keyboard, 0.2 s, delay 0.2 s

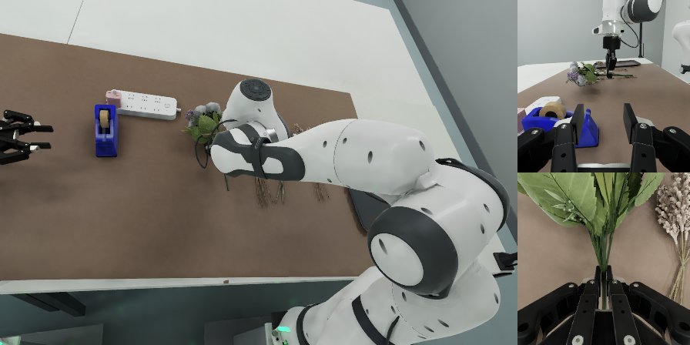R 104 793 528, -5 99 12, 95 2 30, 10. L -337 726 465, 98 0 19, 19 8 -98, 46. Camera 851, 23 82 52, 96 -27 0

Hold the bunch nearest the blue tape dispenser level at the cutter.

R> a37 r4 s2 k1 e15 j1 x10 L> x1
